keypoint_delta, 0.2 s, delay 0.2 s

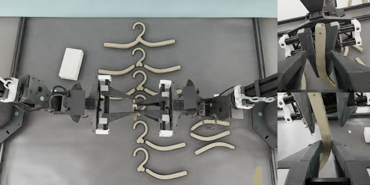R -4 673 153, -100 -2 2, 2 2 100, 10. L -18 643 152, 100 5 -2, -3 21 -98, 29. Camera 818, 0 96 28, 100 0 0

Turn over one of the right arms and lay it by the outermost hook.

R499497501501498510501498489 L498497499500499494500496503
